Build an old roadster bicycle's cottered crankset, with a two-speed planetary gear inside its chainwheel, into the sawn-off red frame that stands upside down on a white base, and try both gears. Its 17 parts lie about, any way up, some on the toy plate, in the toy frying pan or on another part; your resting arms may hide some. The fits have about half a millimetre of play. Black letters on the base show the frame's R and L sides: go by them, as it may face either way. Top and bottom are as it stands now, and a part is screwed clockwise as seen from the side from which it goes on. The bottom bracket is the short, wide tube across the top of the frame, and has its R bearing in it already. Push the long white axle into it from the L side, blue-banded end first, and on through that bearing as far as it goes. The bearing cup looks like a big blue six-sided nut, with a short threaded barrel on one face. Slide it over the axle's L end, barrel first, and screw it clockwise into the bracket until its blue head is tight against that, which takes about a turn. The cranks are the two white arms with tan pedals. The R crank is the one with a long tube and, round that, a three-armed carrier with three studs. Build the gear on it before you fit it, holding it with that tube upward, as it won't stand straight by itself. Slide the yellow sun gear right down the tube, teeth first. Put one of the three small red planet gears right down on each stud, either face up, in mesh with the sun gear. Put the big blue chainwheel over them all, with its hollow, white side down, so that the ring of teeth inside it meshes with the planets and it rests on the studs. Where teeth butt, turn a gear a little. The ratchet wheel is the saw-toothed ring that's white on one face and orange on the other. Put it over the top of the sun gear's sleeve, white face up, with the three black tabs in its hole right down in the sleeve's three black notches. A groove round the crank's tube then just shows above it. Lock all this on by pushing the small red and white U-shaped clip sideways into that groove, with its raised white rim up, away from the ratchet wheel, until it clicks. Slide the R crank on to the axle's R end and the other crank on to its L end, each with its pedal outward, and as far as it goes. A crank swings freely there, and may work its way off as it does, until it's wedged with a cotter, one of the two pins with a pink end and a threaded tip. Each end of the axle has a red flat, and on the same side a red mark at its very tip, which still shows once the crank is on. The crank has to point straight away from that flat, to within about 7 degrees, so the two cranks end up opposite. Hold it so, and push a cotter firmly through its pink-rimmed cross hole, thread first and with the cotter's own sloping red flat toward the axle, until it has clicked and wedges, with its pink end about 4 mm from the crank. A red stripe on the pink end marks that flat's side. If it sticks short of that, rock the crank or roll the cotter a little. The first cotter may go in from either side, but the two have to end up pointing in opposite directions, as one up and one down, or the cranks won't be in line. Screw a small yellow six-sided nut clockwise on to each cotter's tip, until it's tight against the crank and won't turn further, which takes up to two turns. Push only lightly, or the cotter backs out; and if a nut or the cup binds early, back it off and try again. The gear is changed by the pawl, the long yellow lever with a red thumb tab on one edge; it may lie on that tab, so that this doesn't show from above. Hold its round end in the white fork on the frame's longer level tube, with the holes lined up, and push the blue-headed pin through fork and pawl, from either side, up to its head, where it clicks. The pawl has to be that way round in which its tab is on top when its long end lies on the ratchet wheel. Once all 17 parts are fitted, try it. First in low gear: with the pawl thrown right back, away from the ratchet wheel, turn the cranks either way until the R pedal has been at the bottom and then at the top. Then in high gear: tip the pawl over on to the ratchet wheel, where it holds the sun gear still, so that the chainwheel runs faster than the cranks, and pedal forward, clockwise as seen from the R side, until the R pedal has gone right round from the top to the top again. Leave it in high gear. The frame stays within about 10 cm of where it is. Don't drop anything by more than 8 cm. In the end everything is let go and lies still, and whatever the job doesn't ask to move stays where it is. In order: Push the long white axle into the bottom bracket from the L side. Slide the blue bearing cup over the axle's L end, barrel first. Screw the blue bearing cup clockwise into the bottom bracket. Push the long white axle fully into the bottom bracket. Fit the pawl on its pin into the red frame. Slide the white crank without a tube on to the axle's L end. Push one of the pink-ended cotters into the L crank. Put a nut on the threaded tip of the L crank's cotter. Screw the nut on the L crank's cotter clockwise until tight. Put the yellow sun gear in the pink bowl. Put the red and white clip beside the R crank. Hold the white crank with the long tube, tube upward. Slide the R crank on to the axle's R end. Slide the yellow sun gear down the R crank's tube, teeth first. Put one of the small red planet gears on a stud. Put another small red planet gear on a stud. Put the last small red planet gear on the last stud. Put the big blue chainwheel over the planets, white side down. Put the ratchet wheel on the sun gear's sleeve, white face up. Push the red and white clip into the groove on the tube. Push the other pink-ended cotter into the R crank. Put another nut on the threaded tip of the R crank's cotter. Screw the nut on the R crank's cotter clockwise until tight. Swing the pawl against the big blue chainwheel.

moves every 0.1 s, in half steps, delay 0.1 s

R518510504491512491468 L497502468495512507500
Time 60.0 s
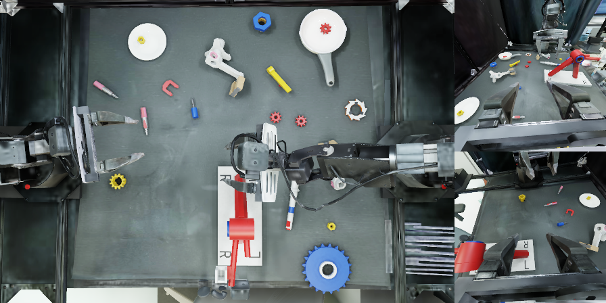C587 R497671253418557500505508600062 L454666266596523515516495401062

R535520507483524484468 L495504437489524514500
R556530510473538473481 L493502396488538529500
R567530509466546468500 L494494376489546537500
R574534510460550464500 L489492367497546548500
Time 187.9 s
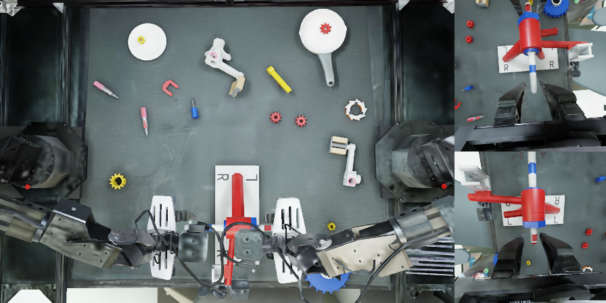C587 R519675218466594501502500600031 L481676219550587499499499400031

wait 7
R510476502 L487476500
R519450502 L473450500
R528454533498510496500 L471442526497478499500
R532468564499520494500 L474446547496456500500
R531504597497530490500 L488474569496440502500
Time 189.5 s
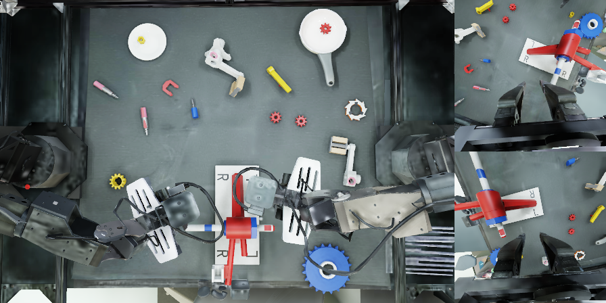C587 R525670239471596505525503597031 L476669234542588520547497412031

R528552618496536487500 L504536588510430502500
R529552615496536487500 L503542586514432502500
R532554616495536485500 L502546589517430503500
R531556614495536485500 L502550589521430501500
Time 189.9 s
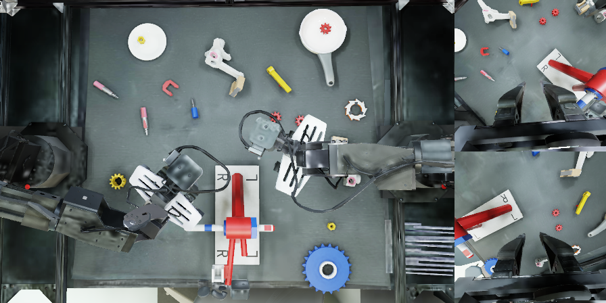C587 R529675260477597508546504589031 L477675248528587540581501441031

R529558615493538486500 L500554589522432500500
R531558614493538486500 L502560589528434497500
R531558614493538486500 L500564589530434498500
R529556611493536486500 L497570589534436496500
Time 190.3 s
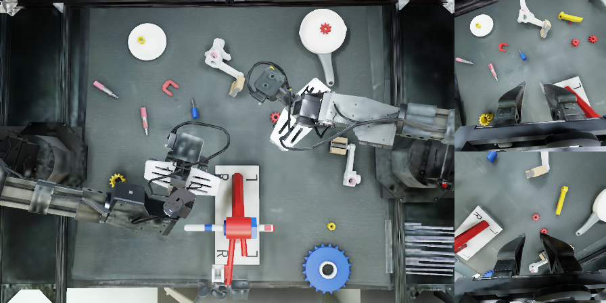C587 R532683280485598509565503576031 L478686262508581559598504480031

R525550608493534486500 L497570587536440495500
R521540590495528489500 L496562576532452497500
R517534574496524491500 L495552561528462497500
R513524538496514493500 L495528538516478501500
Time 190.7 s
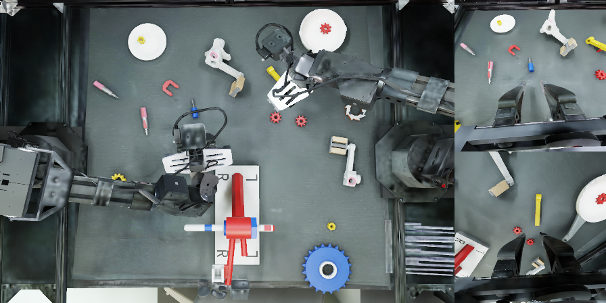C587 R536690298492599508578501562031 L479698274488568572599501515031

R508514516496506496500 L494508519508490503500
R505510502 L494496510
R504510500 L493494508
R505508502 L495494507
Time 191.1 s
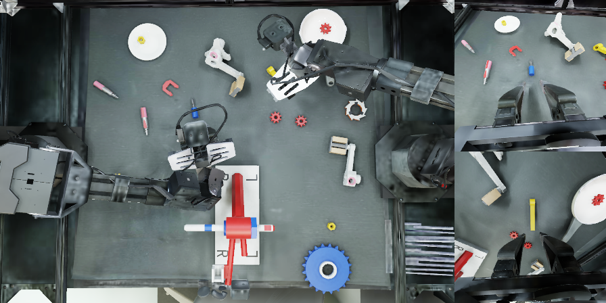C587 R536691301493599508580501560031 L479701277483565574598501522031

R507510501 L495494507
R504506500 L495496507
R503506501 L496496506
L496498502
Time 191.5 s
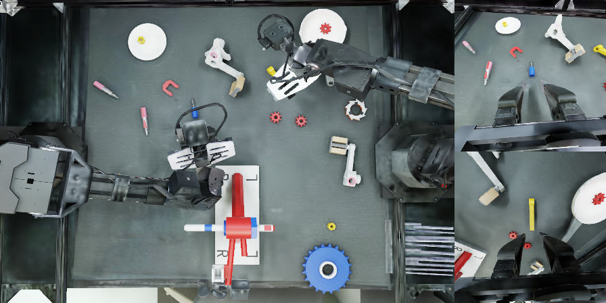C587 R537692301494600507581500559031 L479701278482565574597501522031

hold
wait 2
R501520502
R500536504
R499542503501502502500
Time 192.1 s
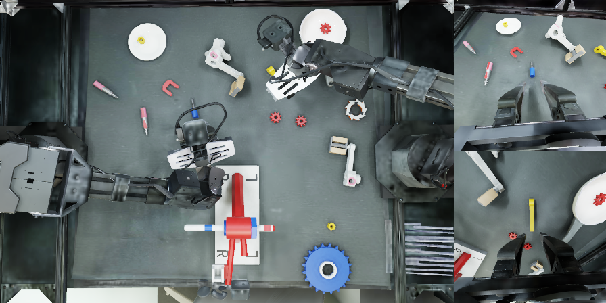C587 R536693301494600507581501559031 L478701278482564574597501523031

R504542500
R506536499
R506530499
R508522498
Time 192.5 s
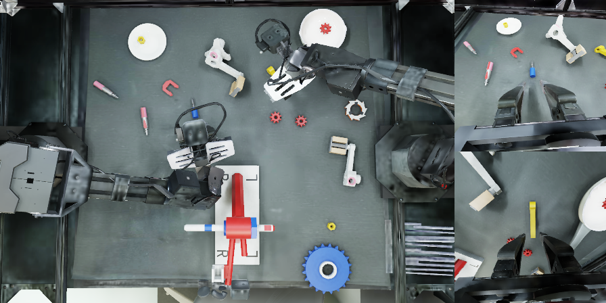C587 R536699302493599507581501559031 L478701278482564574597501523031

R508520498
R507522496
R507522496
R506522499
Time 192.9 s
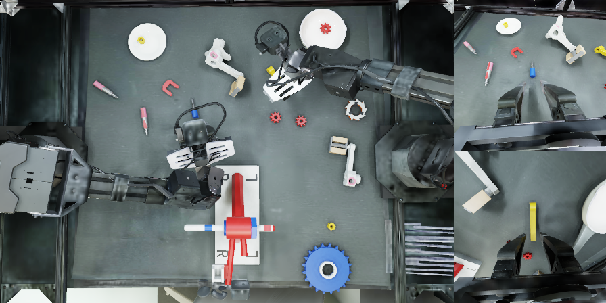C587 R536702302493599507581501559031 L478700278482564574597501523031

R506518499
R510514497
R509508496
R507504496
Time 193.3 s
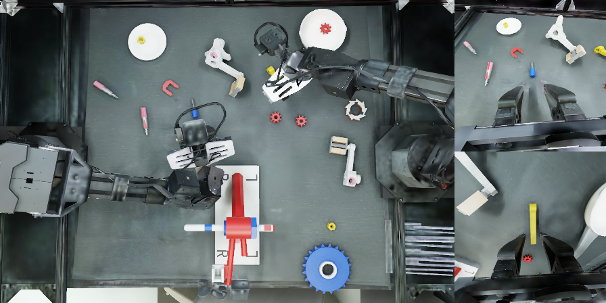C587 R536704303493599507581501559031 L478700278482564574597501523031

R509506496
R507506496
R507504496
R504502498
hold
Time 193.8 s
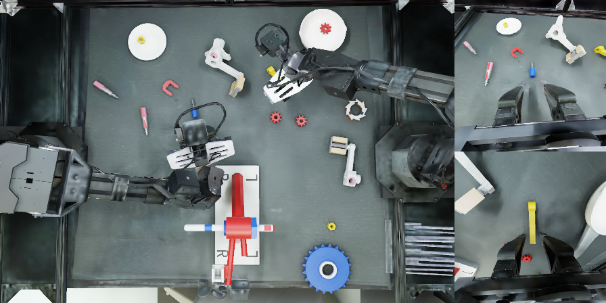C587 R536705302494600507581501559031 L478700278482564574597501523031

hold
hold
R500500500500500500468
R497500499500500500468
R500500500500500500482
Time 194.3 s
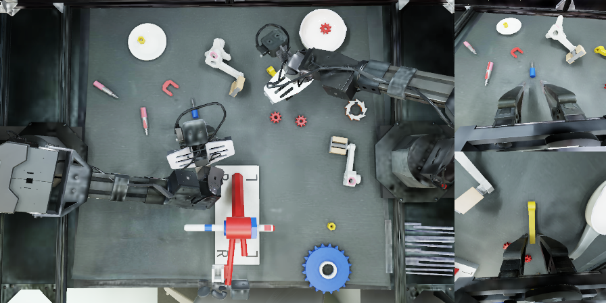C587 R537705302494600507581501559015 L478700278482564574597501523031

R500500500500500500489
R500500500502500499489
R500500500500500500489
hold
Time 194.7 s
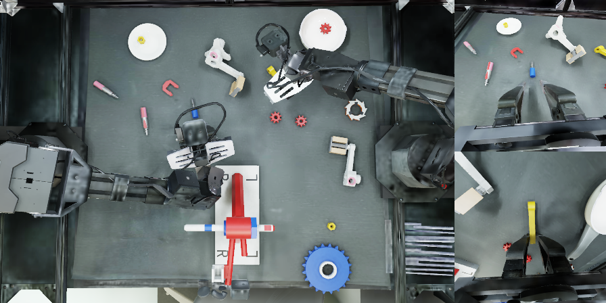C587 R537705302494600507581500558012 L478700278482564574597501523031

hold
hold
hold
R499474498
R499450498
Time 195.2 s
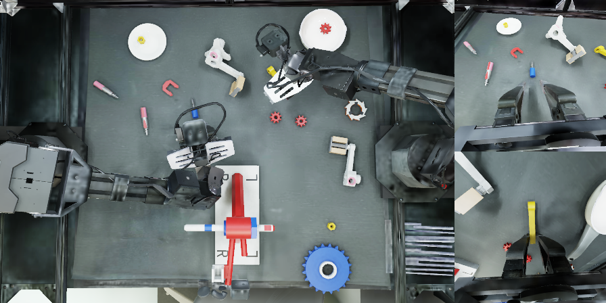C587 R537705302494600507581500558012 L478700278482564574597501523031

R496434500
R491426504
R489446505
R491468504
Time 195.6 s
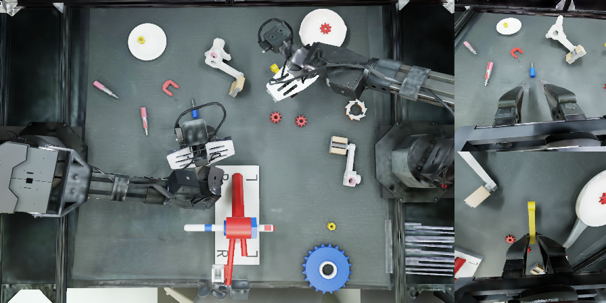C587 R538697301496600506581500558012 L478700278482564574597501523031

R489482505
R491486504
R489484505
R491486504
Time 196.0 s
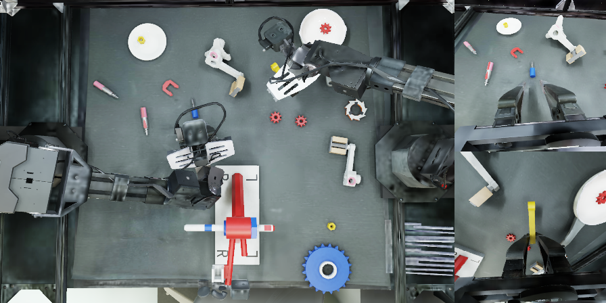C587 R538695302496600506581500558012 L478700278482564574597501523031

R493488504
R496494502
R496496502
hold
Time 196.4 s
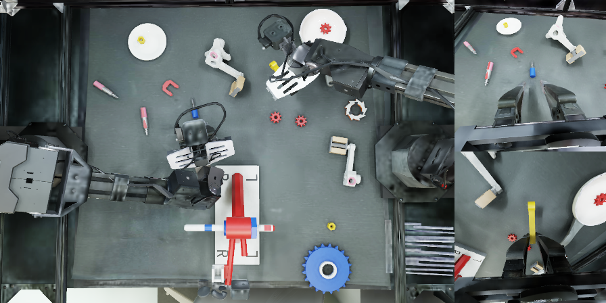C587 R537694302494600507581501558012 L478700278482564574597501523031

hold
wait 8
L497512517499502498500
L495520530499504498500
L491522536
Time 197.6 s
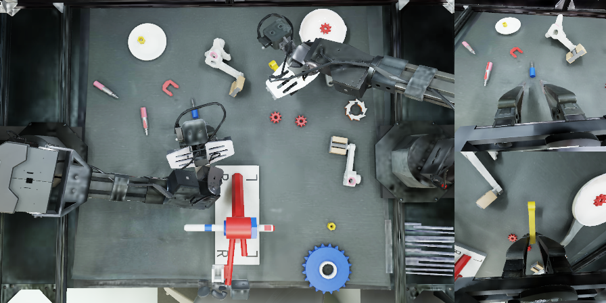C587 R537693302494600507581501558012 L478702279483565574598501521031

L493518535499502498500
L495516530
L496514524
L497510517
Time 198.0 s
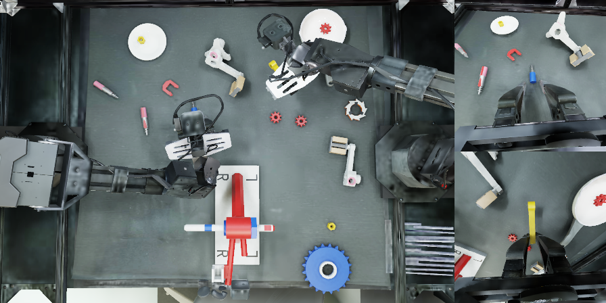C587 R537693302494600507581501558012 L477705284485565574598500519031

L495510516
L495512516
L494514519
L494516519
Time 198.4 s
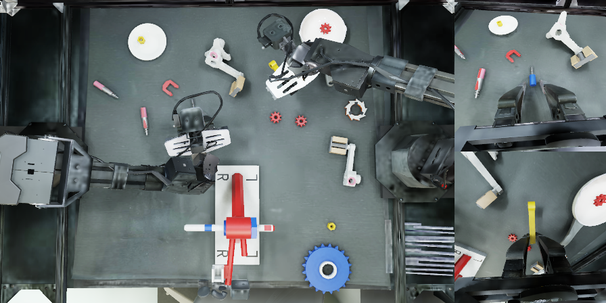C587 R537693302494600507581501558012 L477706286486565574598499519031

L495514516
L494512510
L492512506
L494510505
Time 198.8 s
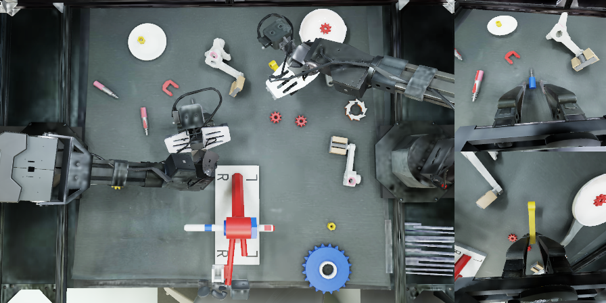C587 R537693302494600507581501558012 L477706287486565574598499519031

L496512504
L494510505
L496508504
L499504503
L499504503
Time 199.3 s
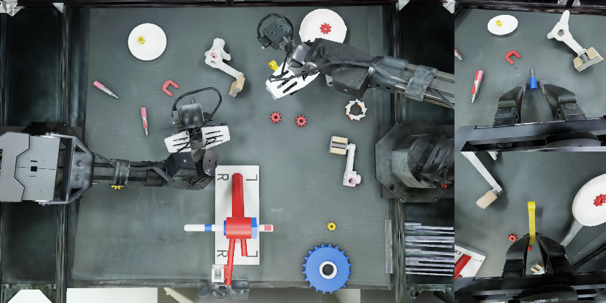C587 R537693302494600507581501558012 L476707288485565574598500520031

hold
hold
hold
hold
L500498500499500498469
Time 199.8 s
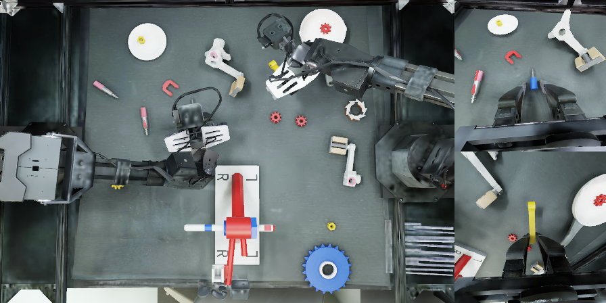C587 R537693302494600507581501558011 L476708288485565574598500520031

L500498500500500500469
L502498499499500498482
L500498500500500500487
L499498498500500500487
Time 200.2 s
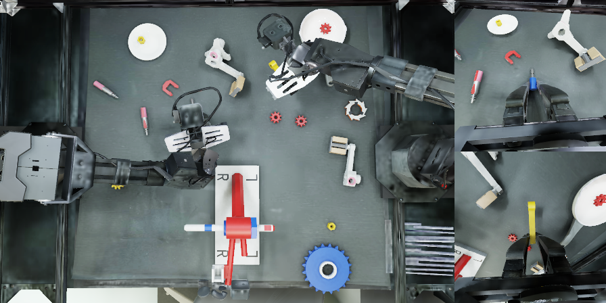C587 R537693302494600507581501558011 L476708288485565574598500520015

L499498498500500500487
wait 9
L502476499
L500452500
L502436499
L502438499
L506458499
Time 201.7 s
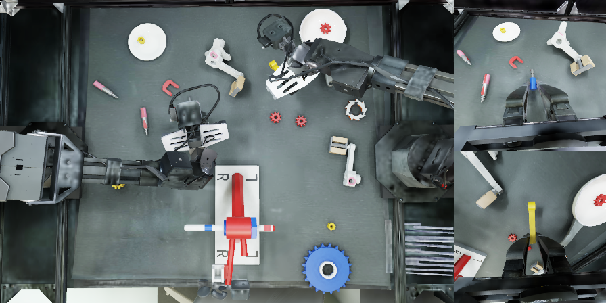C587 R537693302494600507581501558012 L475701288484565574598501520015

L508478498
L511492499
L513494498
L513494498
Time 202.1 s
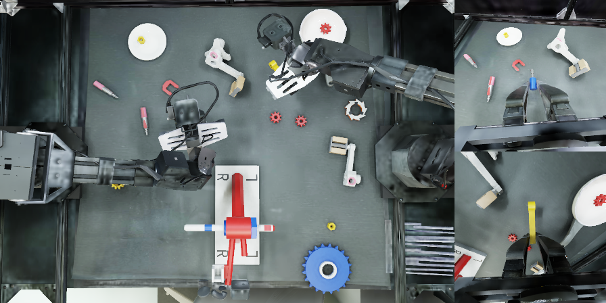C587 R537693302494600507581501558012 L475697288484565575598501521015

L513494498
L508496498
L504496500
hold
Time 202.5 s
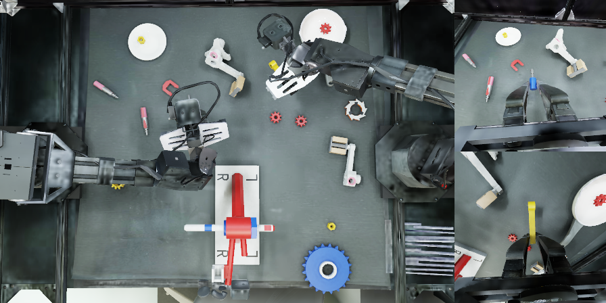C587 R537693302494600507581501558012 L476697288485565574598500520015

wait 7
R491482478497506504490 L501476479500514500490
R482464455494510510490 L499452458503528501490
R470442423488516515490 L495432428504548504490
R462430403483518520490 L491426406509562509490
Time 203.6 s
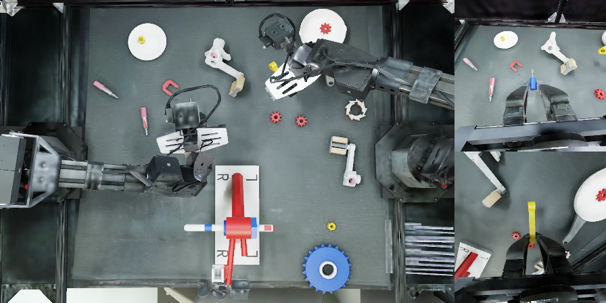C587 R535690299491599505584505554012 L477690284493565576600499510015

R459430391478518518490 L489424398512568510490
R458430389477516516490 L489426394513570509490
R457430387473516513490 L489434394516572510490
R457430387471516513490 L488440392519574511490
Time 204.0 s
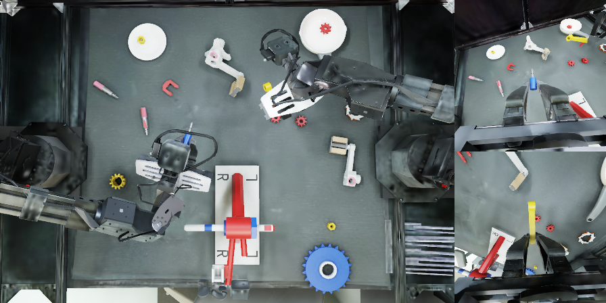C587 R528678281481598495589520541012 L476675265523560577595504469015

R456432386470514511490 L490452386522574513490
R457432387468514507490 L491460384527574513490
R457434383466512504490 L491472384531572513490
R457436383465510502490 L490482382534572514490
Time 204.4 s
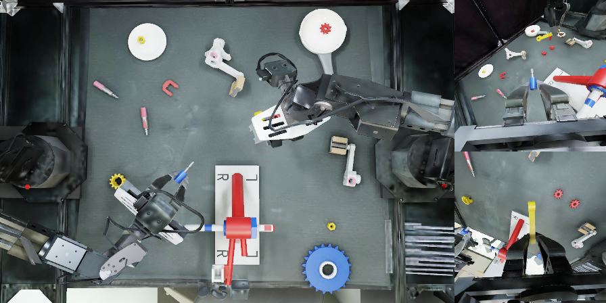C587 R521667262474594479592531525012 L475665245553553566571516431015

R457442383463510498490 L490494377538568514490
R457446378462508495490 L492502377543566514490
R459452378461506488490 L491518375548564516490
R459454378462504486490 L494528373552560514490
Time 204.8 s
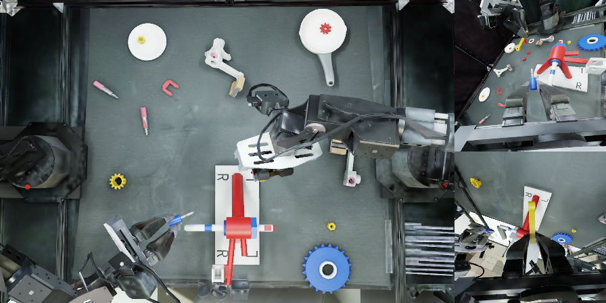C587 R513657243473588462594534510012 L474661223574545550536538414015

R458456376462504483490 L499542373554556513490
R458458376462502481490 L505548372553554512490
R459460373462500479490 L531542410538536508490
R460460375461498477490 L554530451522518504490
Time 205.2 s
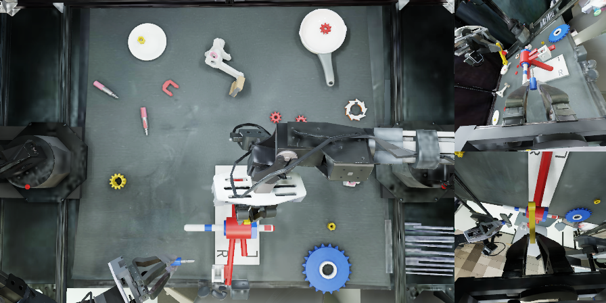C587 R505649223479580444597525499012 L474666202585538536503565424015

R460462372462498474490 L546518484508506503490
R461464369464496473490 L527514500
R464474370465492475490 L509512500
R466486374468490476490 L504514498
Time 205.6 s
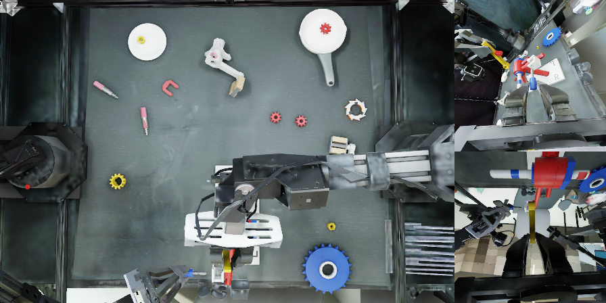C587 R497643203490569428599508494011 L479667198587537533498569428015

R480514411478492482490 L504512498
R494538447487494491490 L504510500
R500530478494498496490 L503504501
R503514487 L503502501
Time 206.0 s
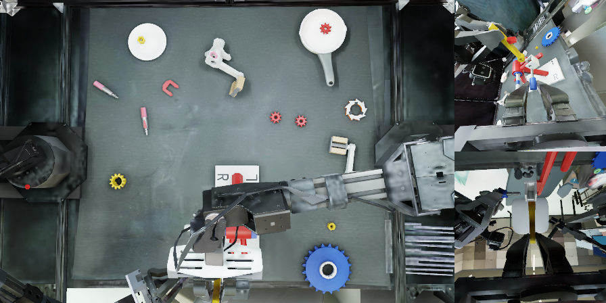C587 R493646189498560420600499497011 L480669197587537533497570429015

R506506490
R507502492
R507504492
R507502492
R506502495
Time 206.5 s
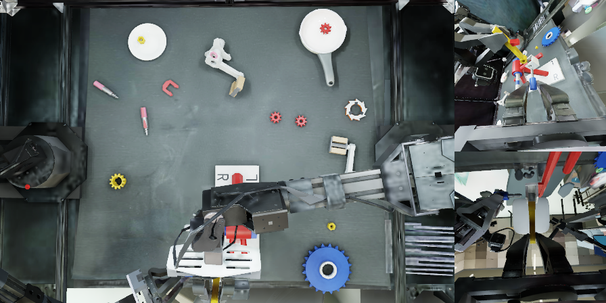C587 R493647189498560420600499496011 L480669198587537533498570429015

R504504496
R504500496
R504500496
hold
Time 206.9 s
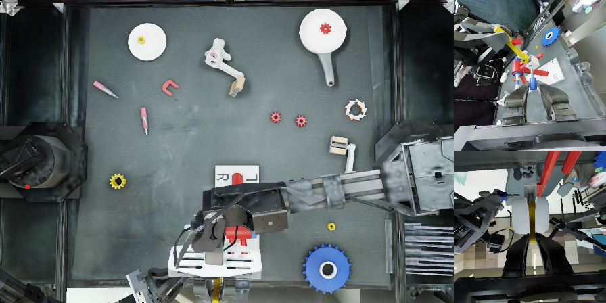C587 R493648189498559420600498497012 L480669198587537533498570428015

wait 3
R498498501
R497498504502498504490
R496502504
R496502504
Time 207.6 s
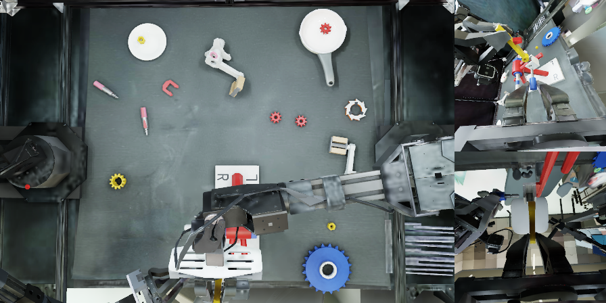C587 R494648188499560420600498498012 L480669198587537533498570428015

R495506503
R495512503
R495516503
R497518504
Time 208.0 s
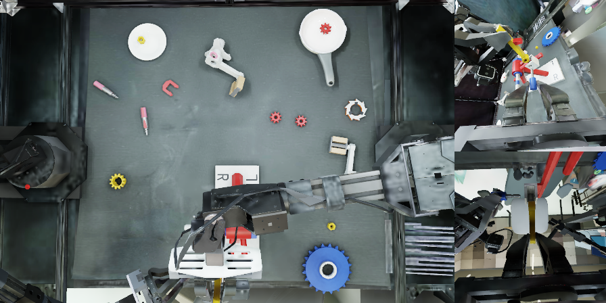C587 R494649188499560420600499498012 L480669198587537533498570428015

R497518504
R496518502
R497520504
R496518502
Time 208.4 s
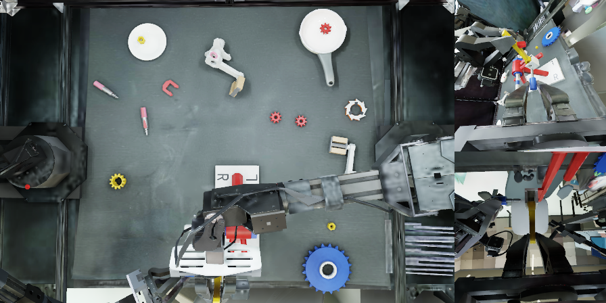C587 R494651189499560420600500498012 L480669198587537533498570428015

R496510502
R496508502
R499504503
R499504503
